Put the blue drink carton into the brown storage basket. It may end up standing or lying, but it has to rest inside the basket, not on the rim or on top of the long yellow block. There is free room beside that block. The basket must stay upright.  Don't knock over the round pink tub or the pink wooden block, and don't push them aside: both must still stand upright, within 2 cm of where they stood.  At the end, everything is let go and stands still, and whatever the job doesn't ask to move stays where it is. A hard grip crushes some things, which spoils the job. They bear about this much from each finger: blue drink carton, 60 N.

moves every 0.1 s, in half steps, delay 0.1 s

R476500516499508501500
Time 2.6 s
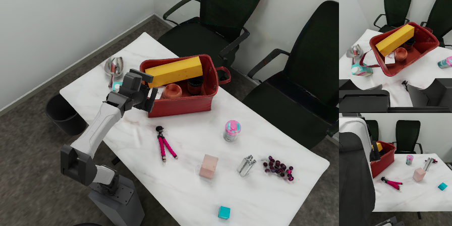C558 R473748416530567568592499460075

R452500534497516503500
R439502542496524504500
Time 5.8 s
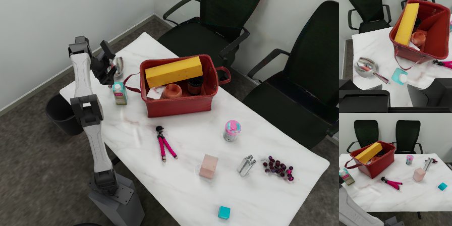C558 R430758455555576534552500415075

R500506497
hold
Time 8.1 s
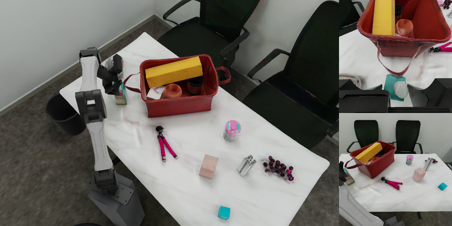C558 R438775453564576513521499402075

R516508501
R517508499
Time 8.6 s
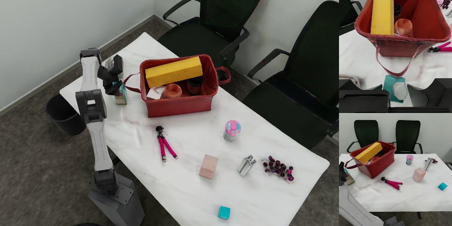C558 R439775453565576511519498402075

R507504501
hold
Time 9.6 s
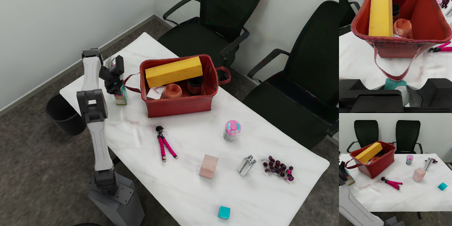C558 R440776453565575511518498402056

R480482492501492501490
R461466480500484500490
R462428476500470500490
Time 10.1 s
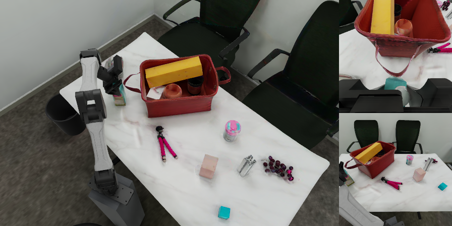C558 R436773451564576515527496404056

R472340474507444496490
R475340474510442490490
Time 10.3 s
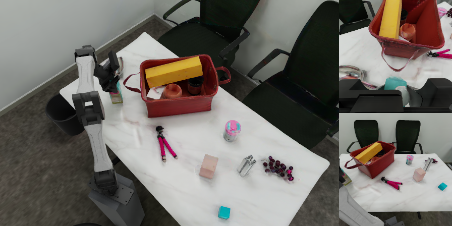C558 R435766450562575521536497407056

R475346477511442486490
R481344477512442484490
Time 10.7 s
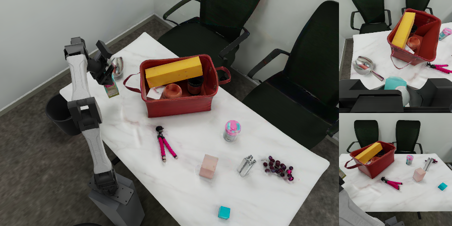C558 R431748449557572539559497419056

R527338468519446482490
R553368464514456483490
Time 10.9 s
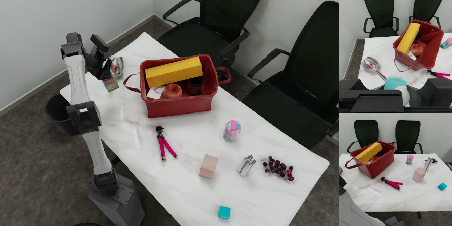C558 R431734449552567553571500430056

R568402468508466486490
R585432473504474487490
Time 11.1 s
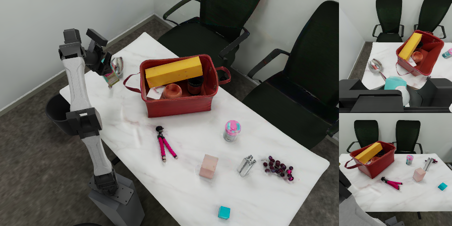C558 R435725448550562561576502436056

R560462474498480490490
R554478477498478493490
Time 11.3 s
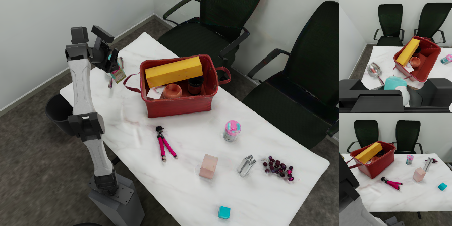C558 R444722447550561562578500437056

R560484480500478494490
R571484479501476496490
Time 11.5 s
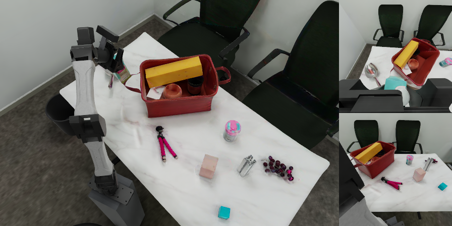C558 R447723448548561564580500440056

R557478474503482494490
R553476476504480496490
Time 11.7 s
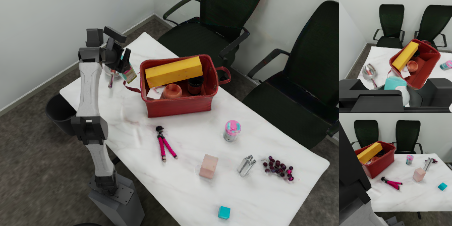C558 R456724447548561564580499441056

R555478480507478496490
R565482484507474496490
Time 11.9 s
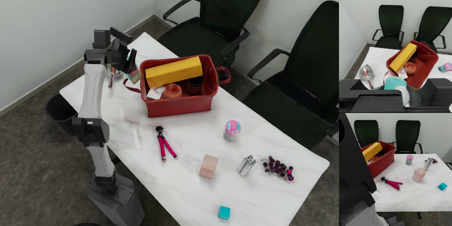C558 R458724447546560565582499443056

R552482477504480496490
R547482479504478496490
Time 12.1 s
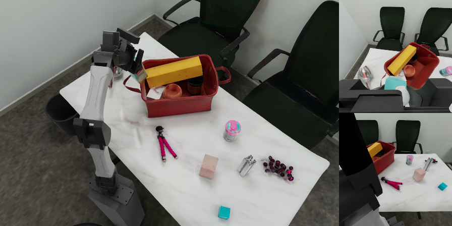C558 R468725447545559567583499444056

R550480484507476496490
R559478487510474495490
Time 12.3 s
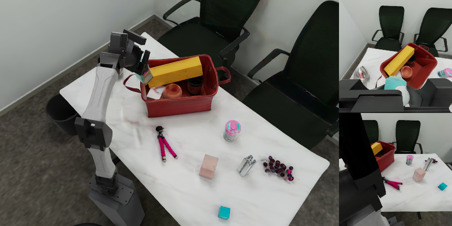C558 R470725447543559568585499447056

R546478483507480496490
R542478484505478494490
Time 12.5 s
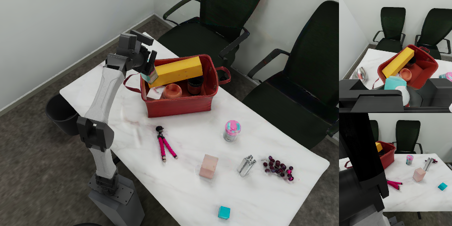C558 R480726446542559570586500449056

R548478490508476494490
R556480495511474494490
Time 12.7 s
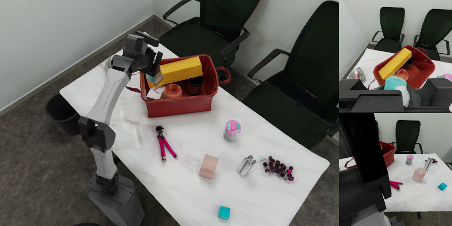C558 R483725446539557572588501452056

R547486494508480494490
R545496499504478496490
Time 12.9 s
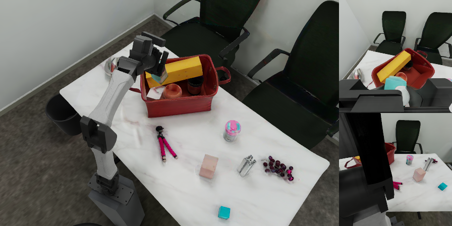C558 R491723444539555574588501453056

R551504504504476496490
R563504512504474496490
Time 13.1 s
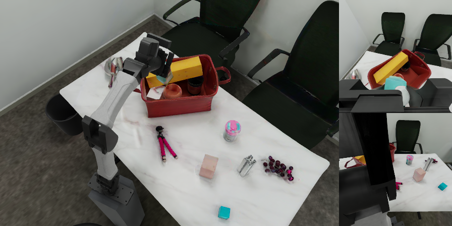C558 R494725444535555576590501457056

R551492507505480494490
R551480507510480493490
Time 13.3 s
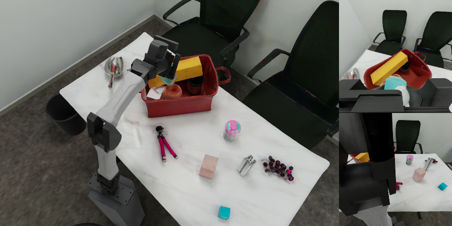C558 R499728444534556575591502458056

R554470510514478491490
R560468512514476491490
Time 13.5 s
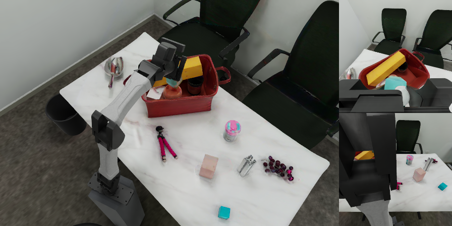C558 R504729444532556576592502460056

R553474508511480491490
R543478507508480491490
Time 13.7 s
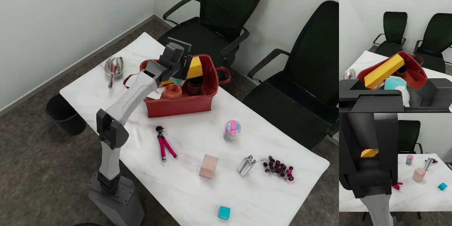C558 R512728444530554579593503463056

R530478509508480491490
R526474510510482493490
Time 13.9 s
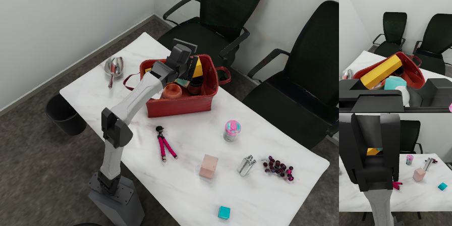C558 R515728444529553580593503465056

R524476506510484493490
R521476504507486493490
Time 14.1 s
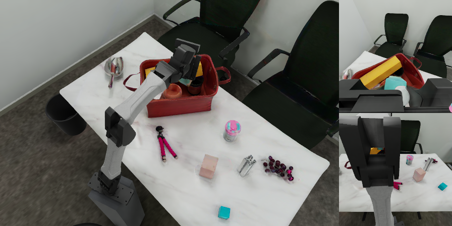C558 R518728445526552581595503467056

R514478502507488493490
R513476504507488493490
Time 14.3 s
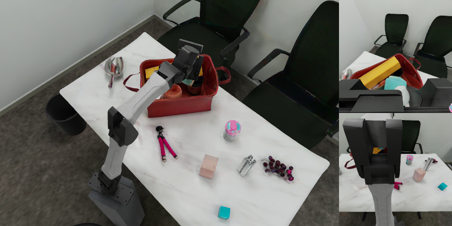C558 R520729445526552582595503468056

R513476504507488493490
R513476504507490493490
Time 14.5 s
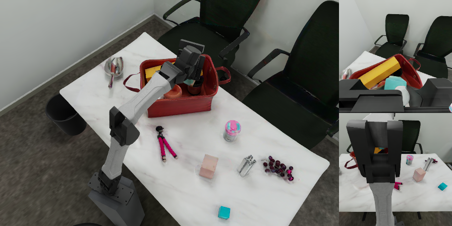C558 R521728445524551582595503470056

R514480502507490493490
R507480501505492494490
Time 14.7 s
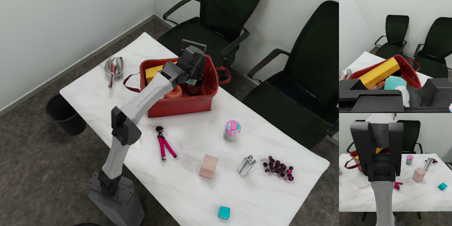C558 R523728445524551583596503471056

R501480501505492494490
R499478501504492493490
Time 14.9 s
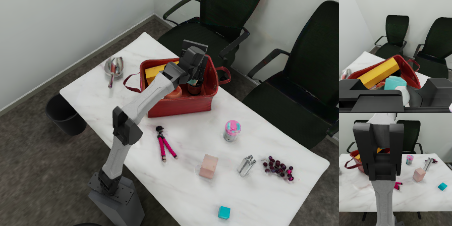C558 R523729445524551583596503471056

R497476503504492493490
R497476503505494494490
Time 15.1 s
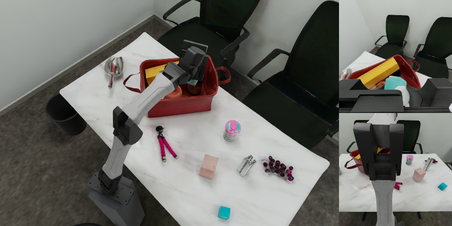C558 R523728445523551583596503471056

R497478503505494494490
R497482500504494496490
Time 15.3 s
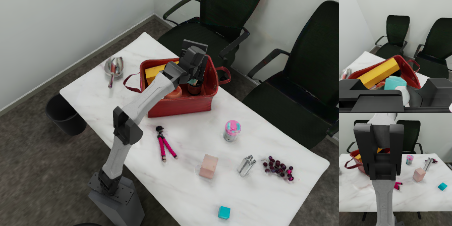C558 R523728445522550583596503472056

R500482500504496496490
R500484500
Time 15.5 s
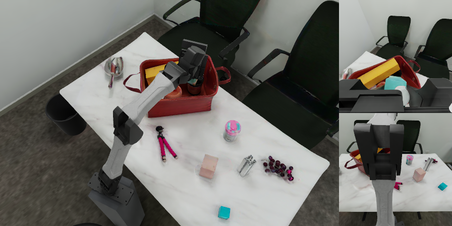C558 R523727446522550584596502474056

R500494500
hold
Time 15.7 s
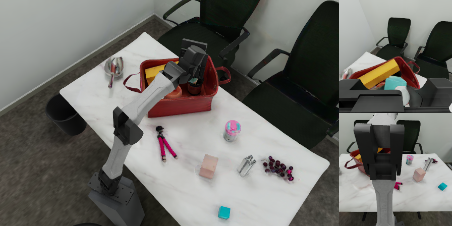C558 R523726446522549585597502474056

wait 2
R506528505493500502490
R510558512486500503490
R515582517479500505490
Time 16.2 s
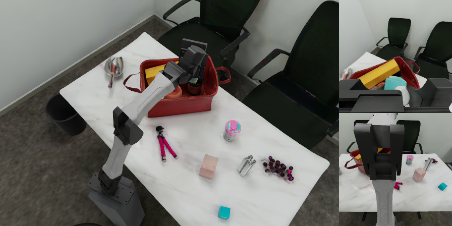C558 R523726446522549585597501475056

R515606519473502508490
R515610519472504507490
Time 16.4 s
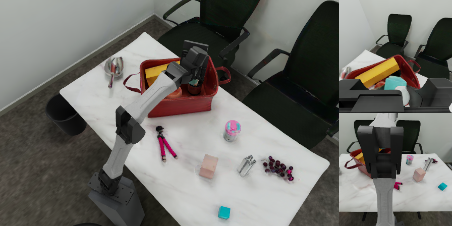C558 R526735447520555581597502474056

R508602521473502505490
R501594523475500504490
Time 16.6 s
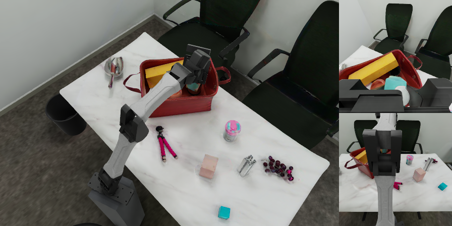C558 R527744448519561577596503474056

R498590523479500502490
R499590521479500502490
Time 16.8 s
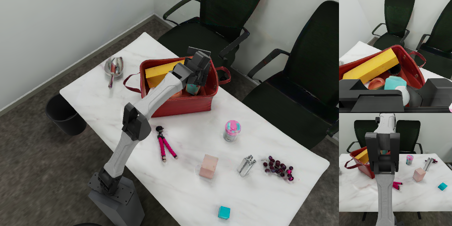C558 R527750449518565574597503474056

R498594517477500504490
R499598516477500504490
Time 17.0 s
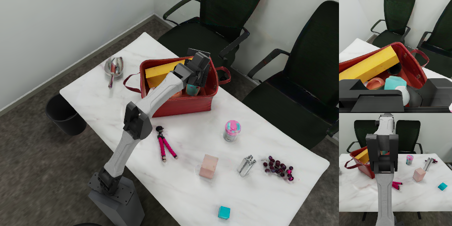C558 R527755451517567572597503474056

R499588513480502503490
R496568510484502502490
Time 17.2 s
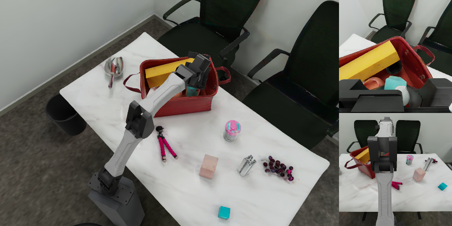C558 R528763451516571568596503474056

R495552509486500500490
R493546510489500500490
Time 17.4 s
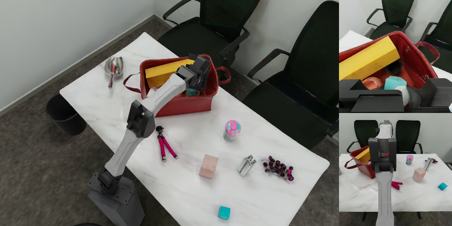C558 R528766451516573567596503474056

R493546510489500500490
R492544509490500502490
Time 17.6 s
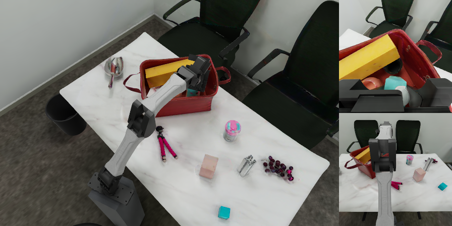C558 R528767452516573566596503474056

R493540507492500500490
R493538507492500500490
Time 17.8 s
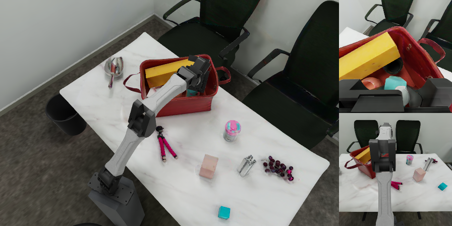C558 R528769452516574565596503473056

R492542506490500502490
R489548506489500503490
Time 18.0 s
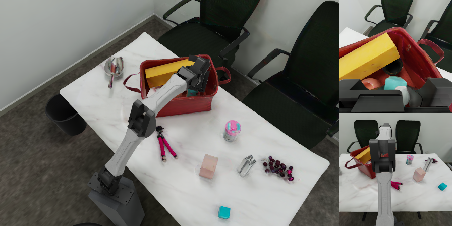C558 R529769452516574565596502473056

R489544506489500503490
R490536505490500502490
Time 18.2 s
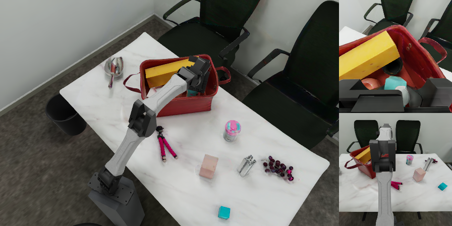C558 R529772453516575564596503473056

R490524505493500502490
R490518505
